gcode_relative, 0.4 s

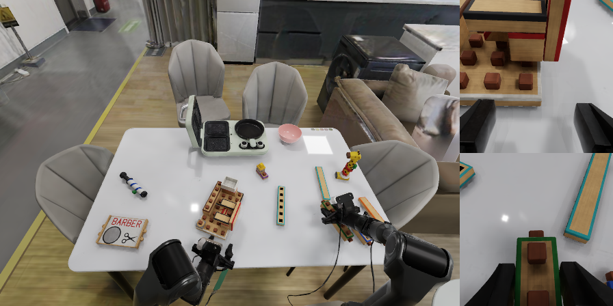R 379 -361 60, 72 20 -67, 29 -96 3, 31. L 259 85 29, 81 -37 -45, -41 -91 1, 59. Camera -74 79 875, 69 -4 -73, -3 -100 2

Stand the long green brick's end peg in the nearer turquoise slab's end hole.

T1 G91 G1 X20.7 Y2.2 Z5.4 A-13.1 B-1.8 C8.4 S17.1
T2 G91 G1 X0.6 Y-0.8 Z0.0 A0.0 B0.0 C0.0 S59.5
